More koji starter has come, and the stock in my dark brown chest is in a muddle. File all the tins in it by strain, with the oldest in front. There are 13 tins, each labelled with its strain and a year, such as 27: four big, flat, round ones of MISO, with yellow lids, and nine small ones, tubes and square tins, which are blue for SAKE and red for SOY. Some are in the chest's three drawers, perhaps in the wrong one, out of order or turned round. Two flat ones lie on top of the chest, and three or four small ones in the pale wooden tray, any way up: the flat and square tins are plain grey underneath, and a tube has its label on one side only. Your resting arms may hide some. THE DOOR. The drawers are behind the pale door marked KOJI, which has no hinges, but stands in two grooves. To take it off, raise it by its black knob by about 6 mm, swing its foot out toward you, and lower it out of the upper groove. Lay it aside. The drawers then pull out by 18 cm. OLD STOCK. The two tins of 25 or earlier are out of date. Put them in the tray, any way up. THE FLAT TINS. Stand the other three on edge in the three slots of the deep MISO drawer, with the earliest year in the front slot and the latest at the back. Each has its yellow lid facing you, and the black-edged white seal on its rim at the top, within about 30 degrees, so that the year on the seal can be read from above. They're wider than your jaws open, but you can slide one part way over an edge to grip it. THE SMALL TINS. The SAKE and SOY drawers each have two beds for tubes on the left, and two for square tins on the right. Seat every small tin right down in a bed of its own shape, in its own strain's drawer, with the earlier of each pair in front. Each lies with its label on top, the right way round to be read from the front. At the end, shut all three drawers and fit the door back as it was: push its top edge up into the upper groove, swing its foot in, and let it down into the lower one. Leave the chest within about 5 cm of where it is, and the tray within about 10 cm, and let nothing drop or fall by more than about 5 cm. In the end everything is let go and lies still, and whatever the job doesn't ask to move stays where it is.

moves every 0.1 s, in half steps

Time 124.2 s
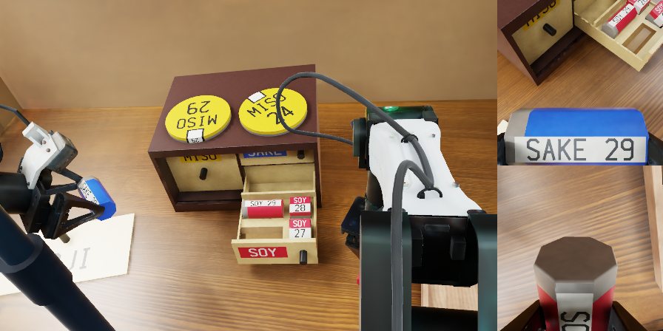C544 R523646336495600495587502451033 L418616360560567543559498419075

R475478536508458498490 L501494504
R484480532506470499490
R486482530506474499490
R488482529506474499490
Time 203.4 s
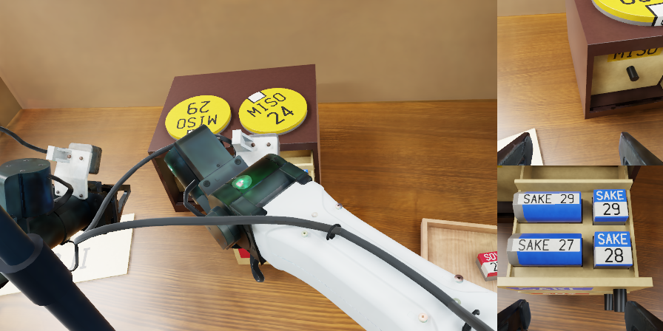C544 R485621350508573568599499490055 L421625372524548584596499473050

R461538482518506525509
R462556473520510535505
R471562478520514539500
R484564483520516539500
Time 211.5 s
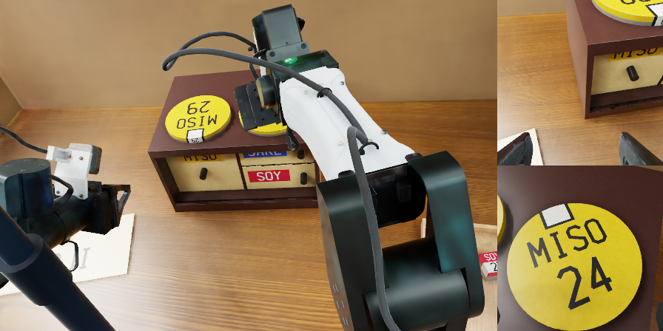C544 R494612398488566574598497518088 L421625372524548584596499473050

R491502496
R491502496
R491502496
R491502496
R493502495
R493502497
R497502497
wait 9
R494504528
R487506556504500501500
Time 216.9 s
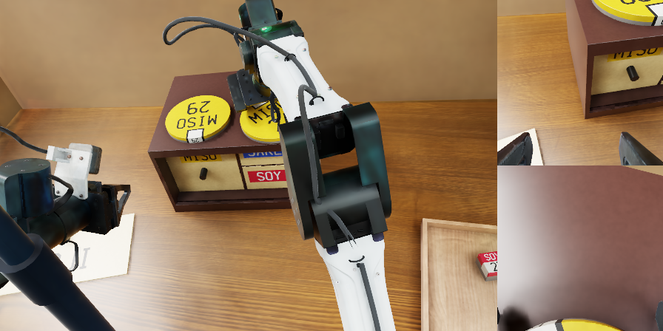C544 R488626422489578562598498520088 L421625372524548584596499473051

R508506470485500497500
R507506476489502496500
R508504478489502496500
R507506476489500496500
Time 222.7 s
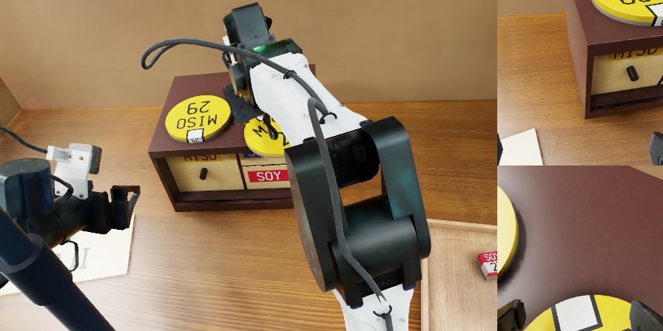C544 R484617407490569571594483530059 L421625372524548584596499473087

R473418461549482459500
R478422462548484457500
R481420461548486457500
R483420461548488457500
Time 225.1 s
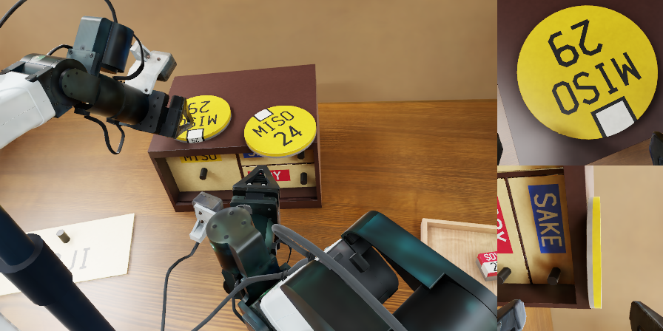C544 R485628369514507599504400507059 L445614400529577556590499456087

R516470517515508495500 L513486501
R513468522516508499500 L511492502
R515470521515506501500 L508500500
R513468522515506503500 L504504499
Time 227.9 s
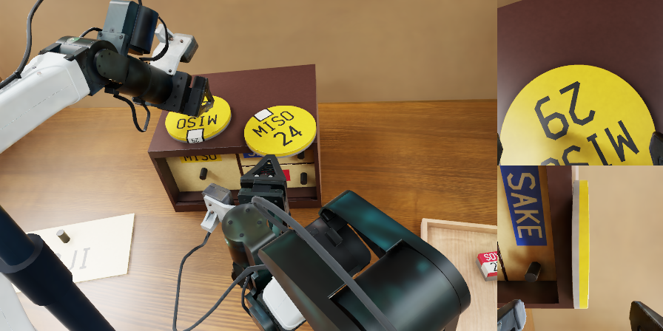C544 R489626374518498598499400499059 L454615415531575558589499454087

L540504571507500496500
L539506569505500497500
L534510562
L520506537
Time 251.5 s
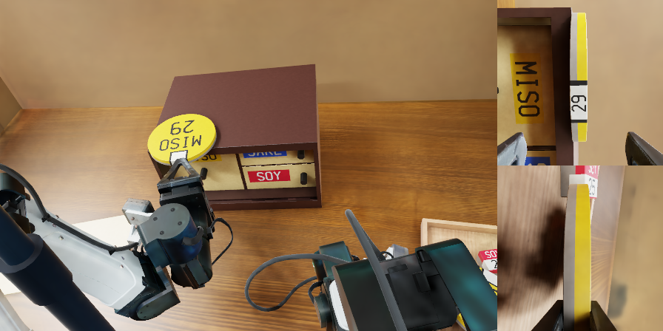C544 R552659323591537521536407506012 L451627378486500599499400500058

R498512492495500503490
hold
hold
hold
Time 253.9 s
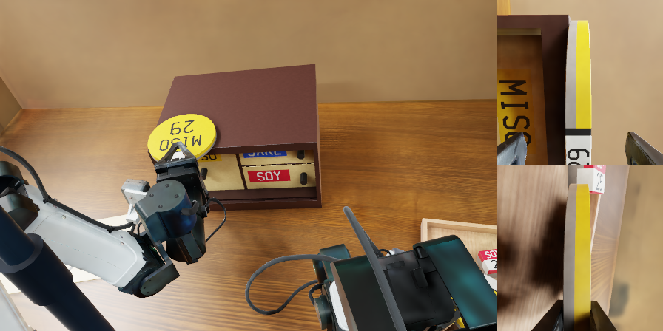C544 R552660323591537520536407507012 L449627389487500599499400500058

hold
hold
hold
L500500500500500500460
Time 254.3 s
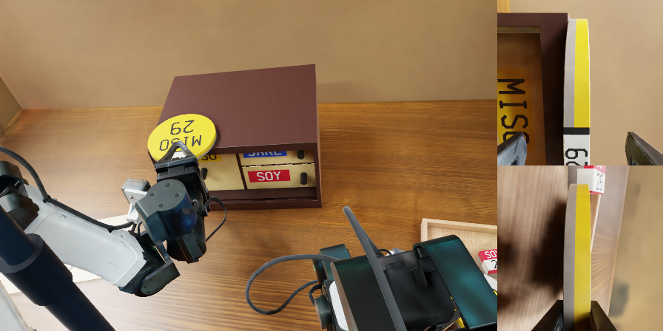C544 R552660323591537520536407507012 L449626389487500599498400500047

L500500500500500502460
L500500500500500502463
L500500500500500500481
L500500500500500500489
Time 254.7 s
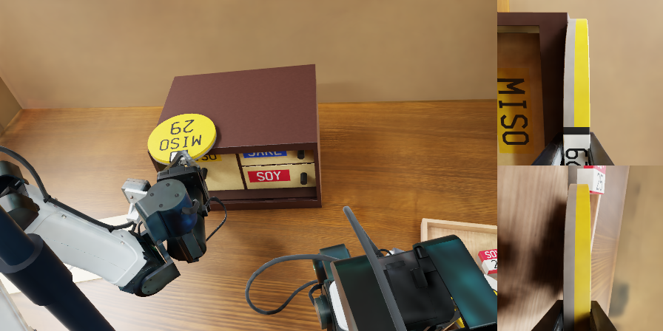C544 R552660323591537520536407507012 L449626389487500599498400500012

L500500500500500500489
L500500500500500500489
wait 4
R500498502500500500540 L500486498
R500498502500500500540 L500470498
R502496502502500498540 L495442485501504506490
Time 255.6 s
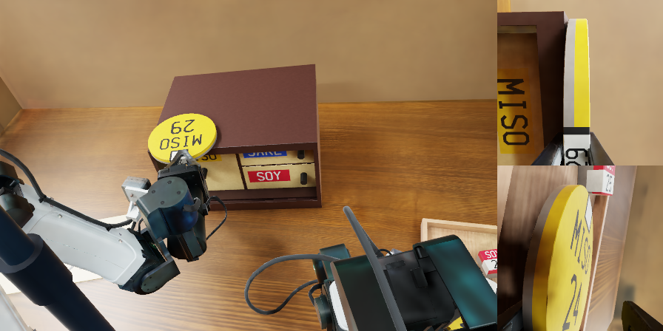C544 R551661323589540520539408508054 L449626389487502599501400502012

R504490501501500494515 L488418474504508509490
R506488499501500494507 L481420469508516519490
R503494497 L477442470511522530490
R480482494 L477474470505526544490
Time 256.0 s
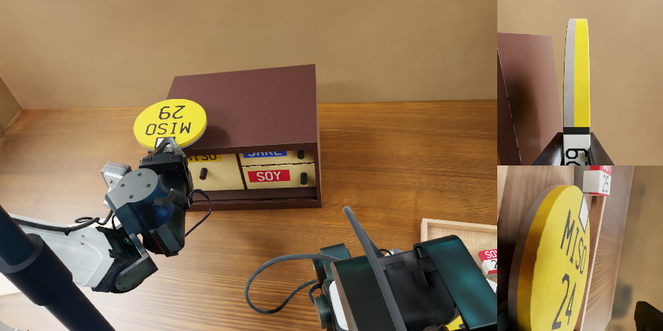C544 R551661323590539520538408508064 L447615386493498600506400498012

R459470488499500496500 L478484474505528550490
R453444502516502501500 L481478477506526546490
R460428515534506505500 L488480480506526540490
R466422515539508508500 L490486482506524538490
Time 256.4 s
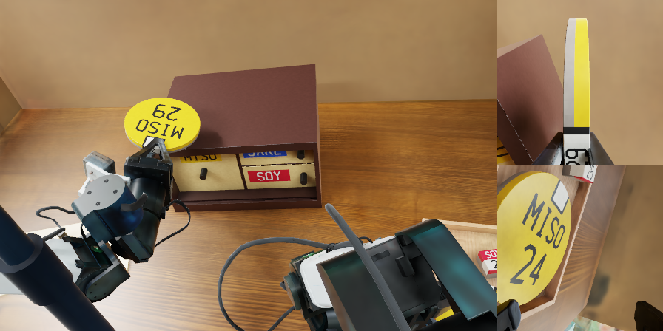C544 R545650320591537518533408520064 L443613383506496600530405495012

R474448514533508509500 L494490483505518525490
R459474527539506522500 L492488479506522529490
R442488537540504532500 L485488477506524538490
R430496546543502540500 L478480474509528541490
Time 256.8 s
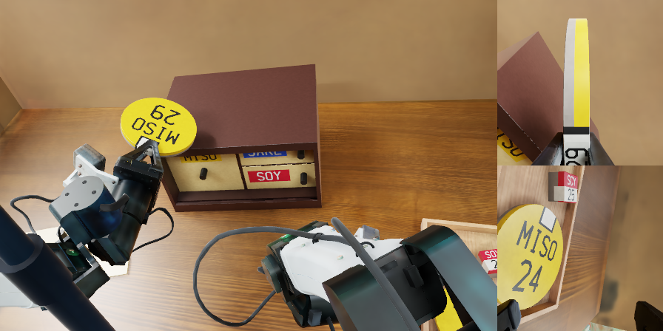C544 R538644325588542524542409506064 L440612382516498599545411491012

R426504546542502544500 L482474473511532543490
R426512544540502545500 L486476470512534545490
R424512547541502547500 L489480470512536547490
R424510547539502547500 L493480469512536547490
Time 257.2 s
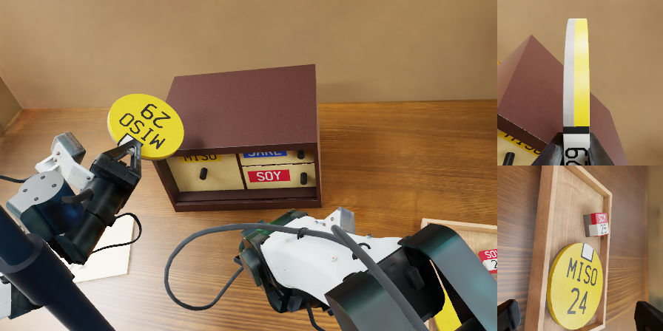C544 R527645333577554534560421489064 L434609379529503596562423483012

R424508547536500545500 L495480468512536547490
R422506547536500545500 L495472468513538544490
R422504547536500545500 L496456470517538541490
R422504547536500545500 L498440470520540539490
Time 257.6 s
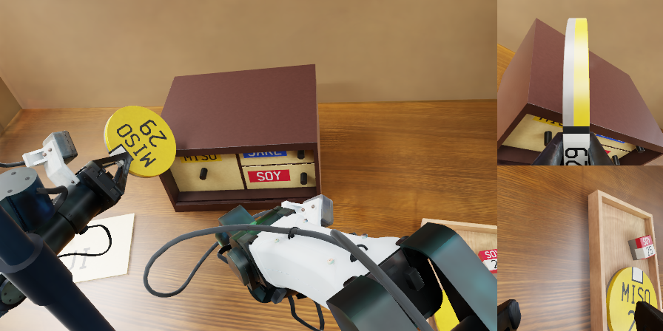C544 R516647341564562546576439477064 L430612376541515590576440476012

R422504547536498544500 L500434469523542540490
R422502545534498544500 L499436467523542540490
R424502545531498542500 L499438467525542542490
R425506542531498542500 L499440465525542542490
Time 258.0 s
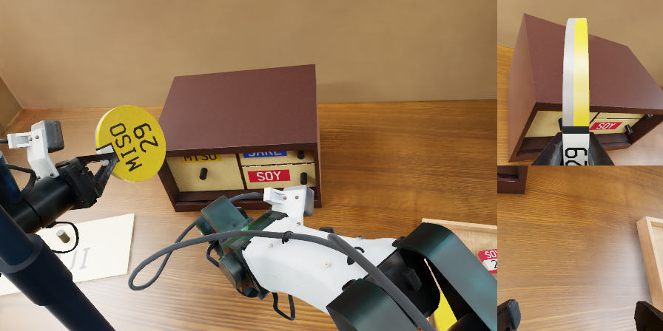C544 R503646350548563561588465468064 L426609373551524583582457463012

R423508543531498540500 L497440466526542544490
R426516538526496537500 L497442468526542544490
R431524533524496536500 L498442470528544543490
R435528530522496536500 L496446470528544543490
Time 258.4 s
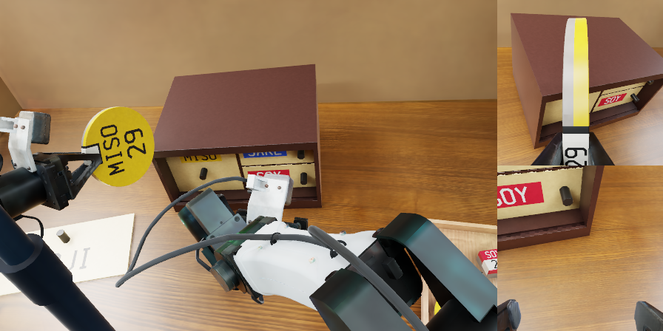C544 R490644360532557575593494465064 L422604369557534574582475448012

R436534528522496534500 L494450473526544546490
R436534526522496534500 L494450473528544545490
R436536526519494533500 L493448475530542547490
R436536526519494533500 L491452477530542547490
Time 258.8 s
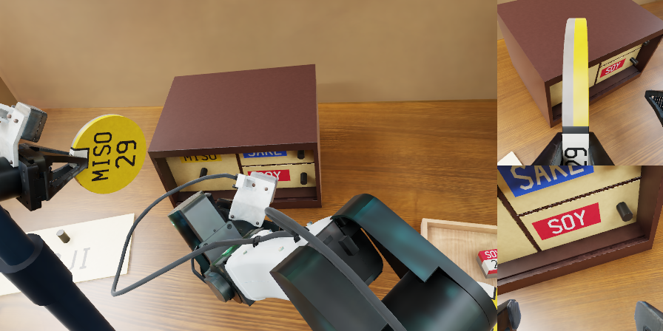C544 R478645369519547586593521468064 L419602366561548563575492434012

R436536526521494532500 L487454478530542547490
R436538524521494532500 L493460487530532535490
R436538524519494531500 L501468496529524520490
R436538524519492531500 L507476496521516510490
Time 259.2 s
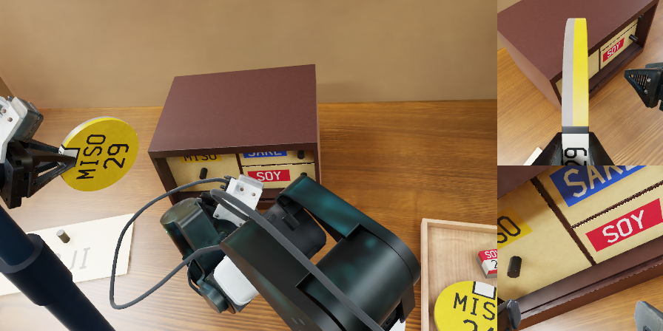C544 R468646376509533594586544476064 L417598364561553559566509425012

R432532529521492532500 L507480494513510503490
R431524531521492532500 L507480494511506502490
R432518529519492531500 L507480494510506500490
R440512525516492525500 L505482495508504498490
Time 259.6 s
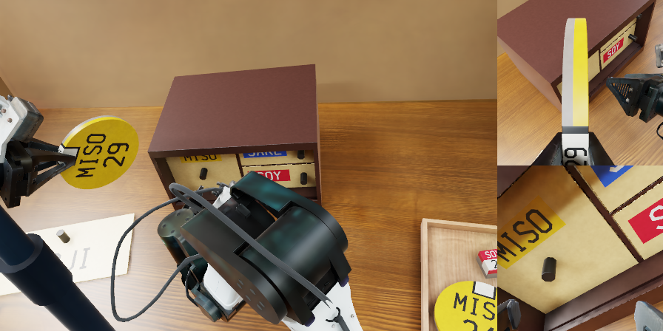C544 R459649382503520598578561485064 L417597364561552559564512424012

R454512524510492518500 L505486495506504499490
R466510522507492513500 L503490495
R472510520504492509500 L502496498
R477510519504494507500
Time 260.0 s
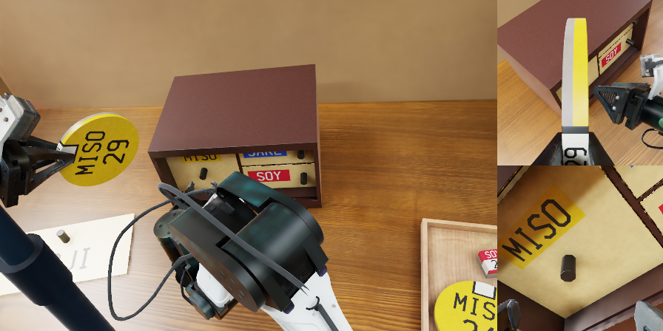C544 R454649386500516599574566489064 L417596364563550560562514423012

R481510518502494508500
R483510518501494506500
R486508519501496506500
R490508521503496505500
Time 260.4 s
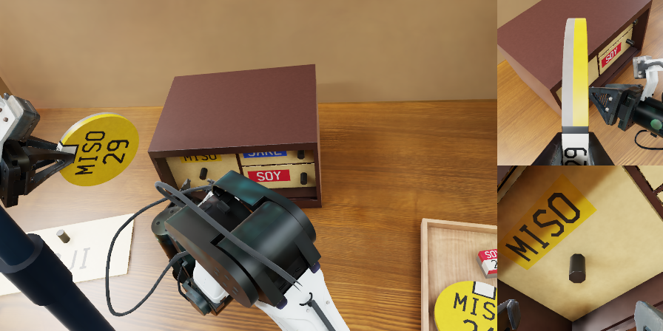C544 R452649389499514599573568491064 L417596363563550560562514423012

R491510516501496506500
R494512509
R495510505
R495510503
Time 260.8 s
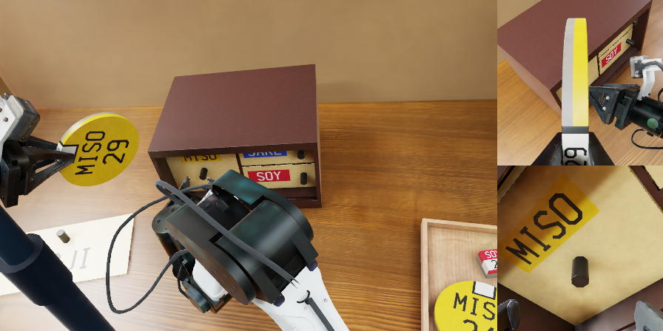C544 R452649390499514599572569491064 L417596363563550560562514423012

R497510503
R497510503
R497508503
R498504502
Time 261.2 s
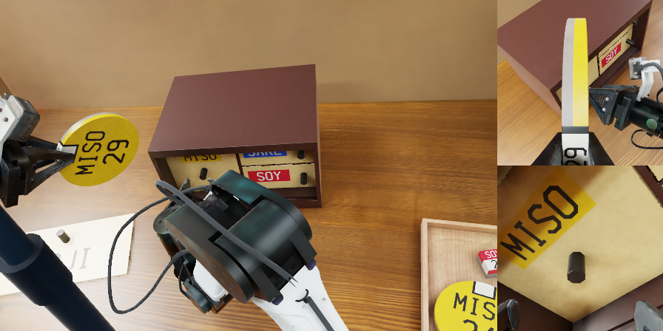C544 R451651390498514599572569492064 L417596363563550560562514423012

hold
hold
hold
hold
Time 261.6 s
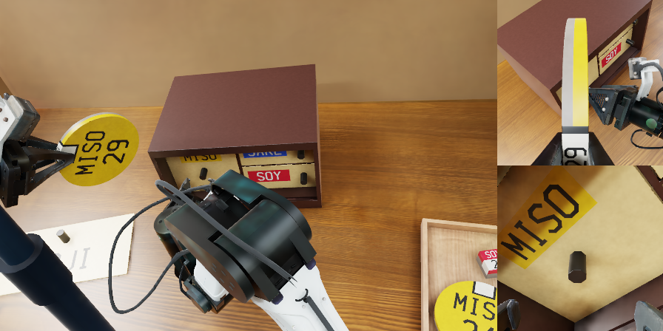C544 R451651390497514599571570492064 L417596363563550560562514423012

R501500516502502500482
R502500530502502500482
R504502530500502498491
R501504526
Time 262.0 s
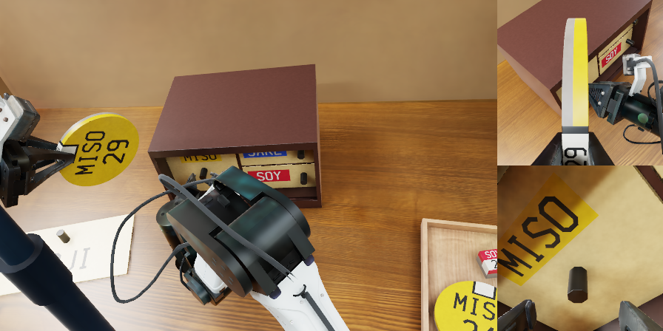C544 R452650394499513599570571492047 L417596363563550560562514423012

R498506521
R498508519
R498508511
R498508511
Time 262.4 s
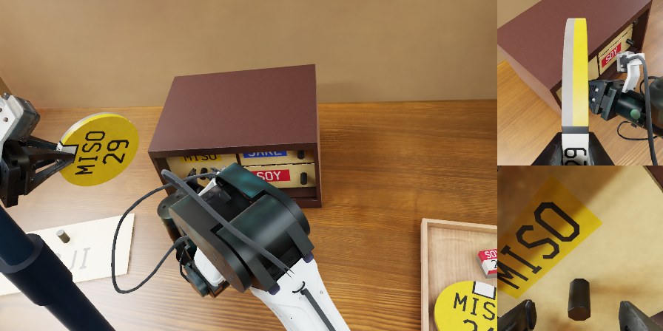C544 R451650397499513599570571492047 L417596363563550560562514423012

R499508513
R499510516499498494500
R499508516
R500508508499498494500
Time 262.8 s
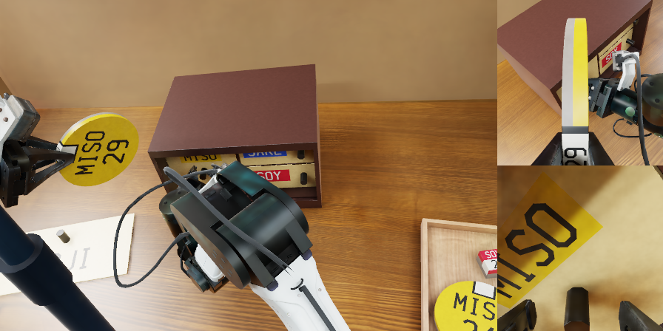C544 R451651400498513599570571492047 L417596364562550560563514423012

R498504502499498494500
R498504500499500494500
R498504500499500494500
R500504500499500494500
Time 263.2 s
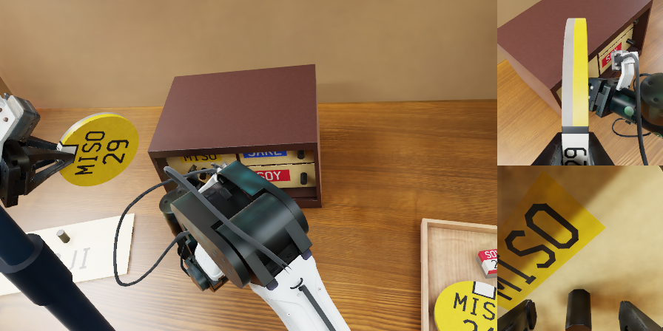C544 R451651400498513599569572492047 L417596364562550560563514423012

R500506498496500493500
R500506498497500495500
hold
hold
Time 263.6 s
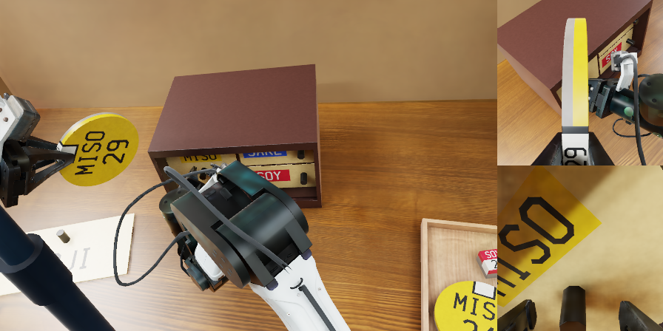C544 R451652400498514599571570491047 L417596364562550560563514423012

hold
R498498498500498498460
R498498498500498500460
R498496500500500500477
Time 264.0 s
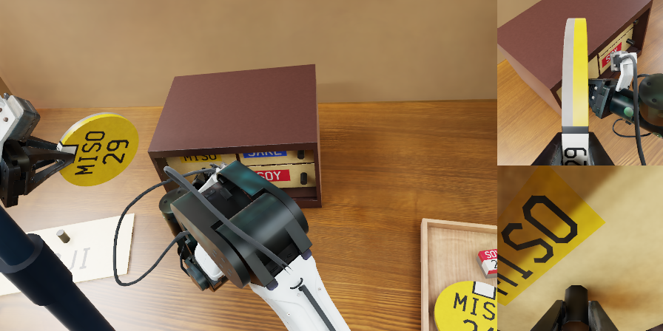C544 R451652400498514599571570492013 L417596364562550560563514423012

R502498500500500500489
R502498500500500500488
R500500498500500500488
R502500498
R502500500
R502500500
R500500498
R498500470496496501490
R493502440492492500490
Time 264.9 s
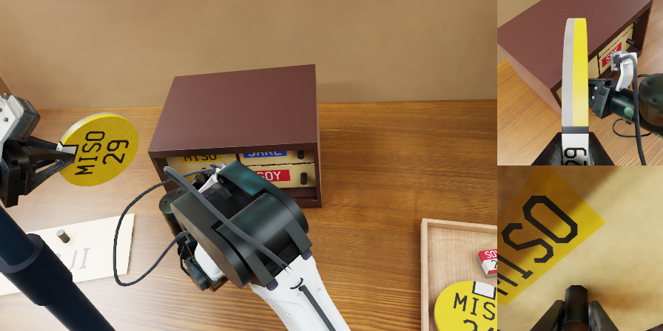C544 R451652399497514599572569492013 L417596364562550560563514423012

R497502427490492500490
R496502415488490502490
R495502411488490502490
R496502415488490502490
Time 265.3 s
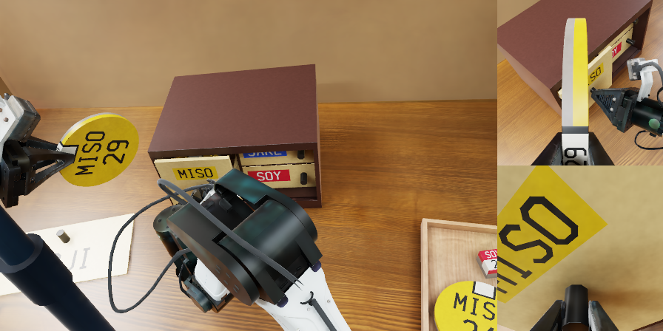C544 R450652387492520598572569492013 L417596364562550560563513423012

R496502413488490502490
R495502409486488503490
R496502415488490502490
R494502415488490502490
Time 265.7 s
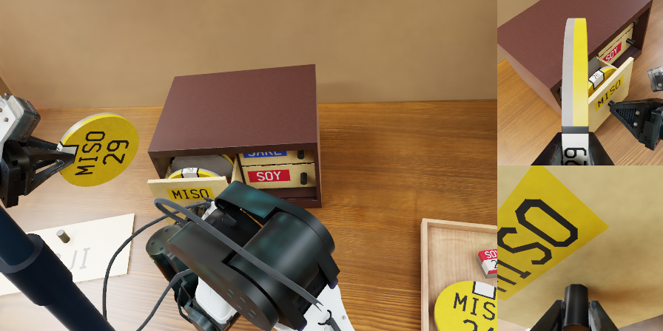C544 R448652375486526596572569492013 L417596364562550560563513423012

R496502421490492502490
R496500423491492504490
R496500435493492504490
R499500445495494503490
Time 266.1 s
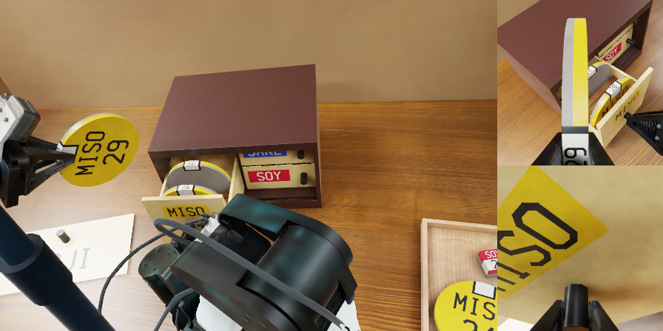C544 R447652365482529594572569492013 L417596364562550560563513423012

R498502453494496501490
R499502457
R500500461
R498500464
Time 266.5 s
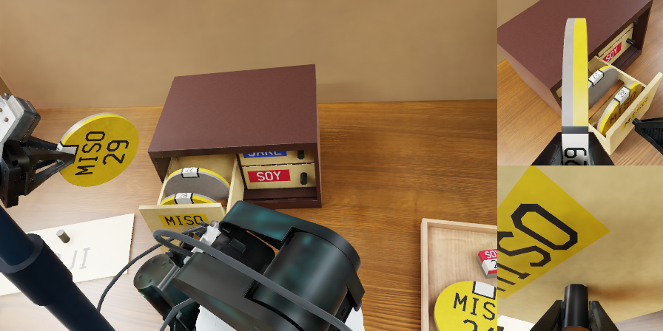C544 R447652361482531593572569492013 L417596364562550560563513423012

R499502465
R499502465
R501502465
R500502471
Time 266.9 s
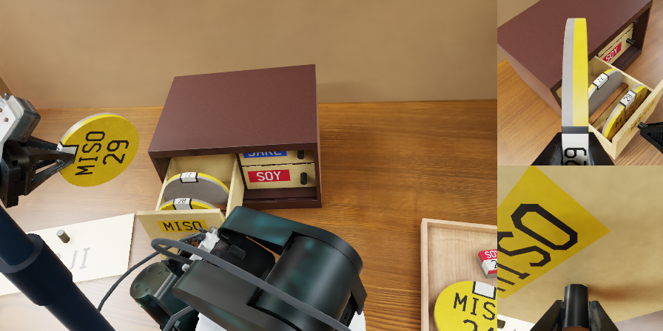C544 R447652358482531593572569492013 L417596364562550560563513423012

R501502477
R502502481
R502502481
R502502481
R502502481
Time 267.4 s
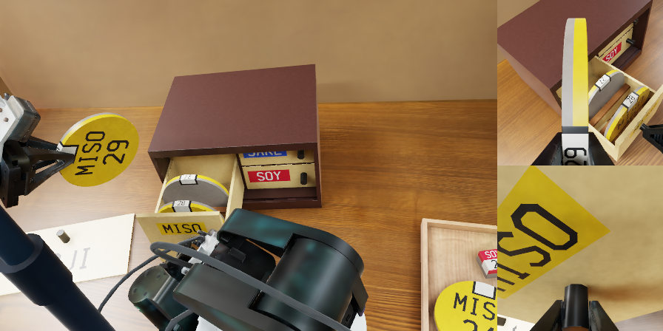C544 R446652357481531593572569492013 L417596364562550560563513423012

R501502487
R503502493
R503502497
hold
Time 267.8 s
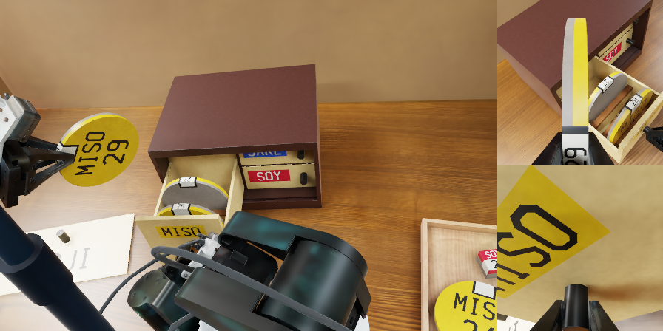C544 R446652355481531593572569492013 L417596364562550560563513423012

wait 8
R504502499500500500528 L482514522497498507490
R502502500500500500528 L466528544495494515490
R500500502500500502520 L463528547498494519490
R505480485497496505500 L454528555499494523490
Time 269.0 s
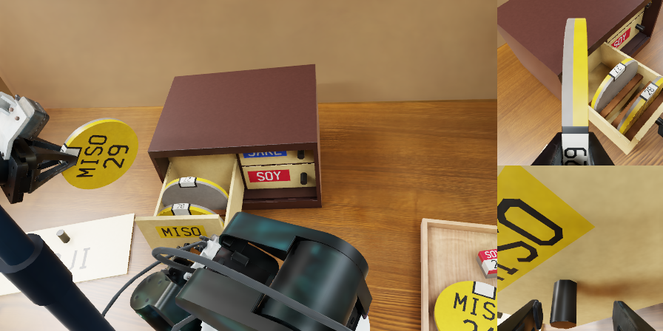C544 R447654354481533592573568491040 L414602369559557558564511424012

R517468466495494503500 L449522558503494526490
R517462464495494507500 L454512553505496523490
R514462470490486508500 L452510555505496525490
R517472474481478506500 L447508560506496527490
